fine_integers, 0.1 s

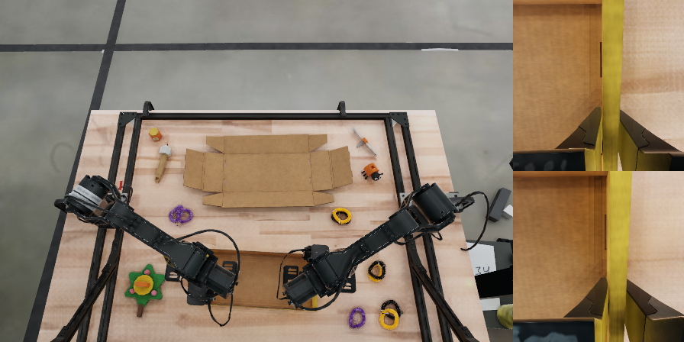R -189 -143 29, 0 1 -100, -6 -100 -1, 8. L -168 163 29, -1 0 -100, 5 100 0, 8. Camera -301 6 1047, 41 1 -91, 0 -100 -1
-18938,-14306,2880,-31321,879,-11,830,-16783,16348,2881,-823,-31341,-60,840

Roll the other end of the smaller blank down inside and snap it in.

-20034,-14540,2910,-31315,620,79,0,-18440,16065,3089,-525,-31353,18,0
